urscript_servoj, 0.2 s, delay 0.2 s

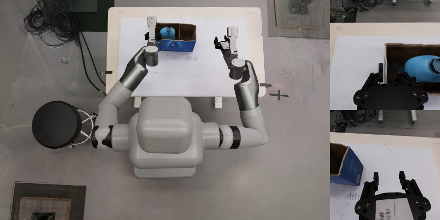R joints 0 44 -4 -115 56 47 -18, 512 -295 214, 83 11 -55, 14 -99 1, 41. L joints -29 10 42 -91 -62 40 60, 571 62 164, 79 1 -61, 2 -100 1, 19. Camera -10 7 1323, 13 -1 -99, 1 -100 1
servoj([0.0039, 0.7741, -0.0718, -1.9991, 0.9715, 0.8218, -0.3101]) # right
rq_move(104) # right
servoj([-0.5061, 0.1720, 0.7383, -1.5963, -1.0755, 0.7004, 1.0452]) # left
rq_move(186) # left

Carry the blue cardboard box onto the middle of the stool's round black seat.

rq_move(102) # right
servoj([-0.5056, 0.1803, 0.7485, -1.5749, -1.0662, 0.6888, 1.0241]) # left
rq_move(241) # left
